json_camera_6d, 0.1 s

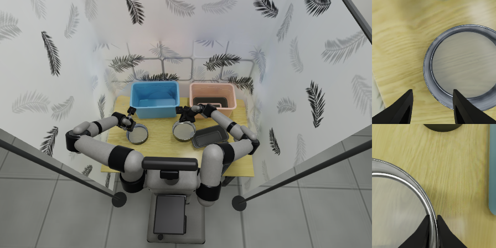R -33 -22 1267, -65 47 60, -18 -86 47, 7. L -369 13 1275, -11 15 98, 93 37 4, 40. Camera 1275, 2 -47 -88
{"right": {"position": [-0.033, -0.022, 1.267], "rotation": [-0.742, -0.197, -0.641, -0.179, -0.863, 0.472], "gripper": 0.007}, "left": {"position": [-0.369, 0.013, 1.275], "rotation": [0.357, -0.917, 0.180, 0.928, 0.370, 0.043], "gripper": 0.040}}

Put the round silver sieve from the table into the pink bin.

{"right": {"position": [0.000, -0.063, 1.243], "rotation": [-0.751, -0.278, -0.599, -0.056, -0.877, 0.477], "gripper": 0.000}, "left": {"position": [-0.369, 0.012, 1.275], "rotation": [0.356, -0.917, 0.180, 0.928, 0.370, 0.044], "gripper": 0.040}}
